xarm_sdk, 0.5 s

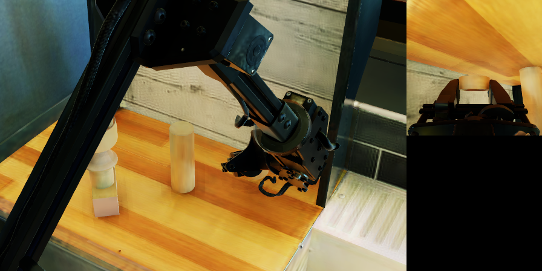R 431 31 38, 50 61 -62, -77 63 -1, 40. Camera -100 -238 524, 67 43 -61, 54 -84 0
arm.set_servo_cartesian([431.2, 31.4, 37.9, -179.4, 51.8, -128.7])
arm.set_gripper_position(606)

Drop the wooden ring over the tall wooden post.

arm.set_servo_cartesian([413.2, 62.7, 132.0, -178.4, 40.6, -133.8])
arm.set_gripper_position(505)
